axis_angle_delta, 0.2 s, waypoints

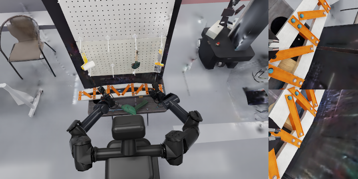R 593 -199 118, 69 40 -60, 50 -87 1, 9. L 558 229 111, 58 40 -71, 58 -82 1, 9. Camera -129 -26 1452, 49 -2 -87, -5 -100 -1

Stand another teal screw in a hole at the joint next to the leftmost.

right position: 0.9 1.0 -0.3; rotation: 0.37 -0.59 -0.72 11.1; gripper: 0.0
left position: 1.0 -0.5 0.3; rotation: 0.37 -0.55 -0.75 15.3; gripper: 0.0
